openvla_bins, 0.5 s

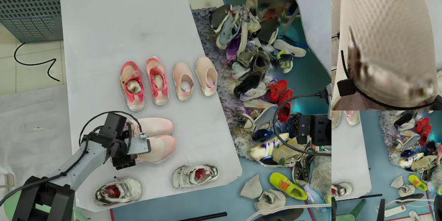R 370 33 665, -4 -12 99, 100 -6 3, 98. L -125 146 949, 29 24 93, 22 93 -31, 74. Camera 1052, 0 -36 -93

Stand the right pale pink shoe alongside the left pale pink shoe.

128 128 128 128 128 128 255 128 129 130 128 128 128 176
